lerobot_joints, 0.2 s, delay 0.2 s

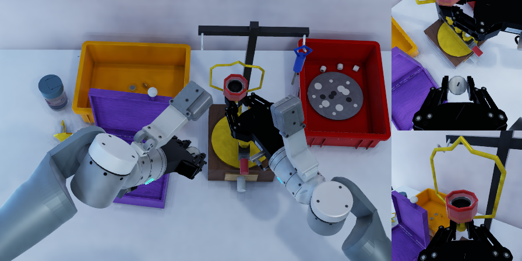R joints 35 24 -47 -101 41 21 -16, 574 38 226, 82 55 -13, 56 -83 1, 17. L joints -98 58 93 -113 -108 50 19, 469 111 218, 46 -41 -79, -67 -75 0, 29. Camera 97 94 1056, 44 1 -90, 3 -100 0
{"right_j1.pos": 34.5, "right_j2.pos": 24.0, "right_j3.pos": -46.7, "right_j4.pos": -100.6, "right_j5.pos": 41.3, "right_j6.pos": 21.3, "right_j7.pos": -16.4, "right_grip.pos": 23, "left_j1.pos": -98.3, "left_j2.pos": 57.8, "left_j3.pos": 92.5, "left_j4.pos": -113.2, "left_j5.pos": -108.3, "left_j6.pos": 50.2, "left_j7.pos": 19.1, "left_grip.pos": 41}

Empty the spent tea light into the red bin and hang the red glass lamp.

{"right_j1.pos": 28.8, "right_j2.pos": 30.5, "right_j3.pos": -41.3, "right_j4.pos": -105.5, "right_j5.pos": 41.8, "right_j6.pos": 19.8, "right_j7.pos": -14.1, "right_grip.pos": 0, "left_j1.pos": -97.9, "left_j2.pos": 49.9, "left_j3.pos": 92.6, "left_j4.pos": -113.7, "left_j5.pos": -116.4, "left_j6.pos": 47.1, "left_j7.pos": 29.9, "left_grip.pos": 32}
